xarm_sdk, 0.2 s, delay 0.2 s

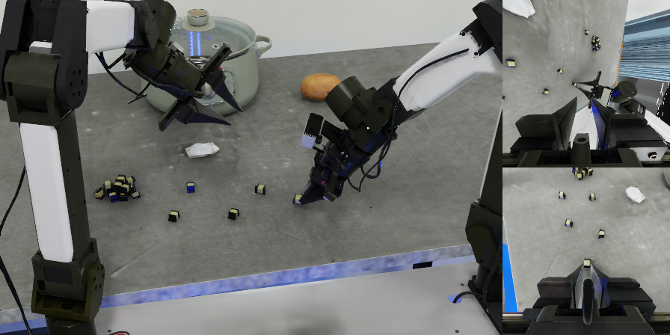R 258 -81 27, 24 53 -81, 92 -39 1, 12. L 294 38 177, 3 -74 -67, 2 -67 74, 26. Camera -756 208 748, 83 -16 -53, -19 -98 0
right.set_servo_cartesian([258.3, -81.5, 27.3, 179.2, -35.5, 67.4])
right.set_gripper_position(118)
left.set_servo_cartesian([294.1, 38.3, 177.1, 132.0, 0.1, 2.1])
left.set_gripper_position(249)

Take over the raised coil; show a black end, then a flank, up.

right.set_servo_cartesian([261.9, -76.2, 71.4, 182.2, -44.0, 71.6])
right.set_gripper_position(0)
left.set_servo_cartesian([293.9, 38.4, 177.2, 132.0, 0.1, 2.1])
left.set_gripper_position(251)
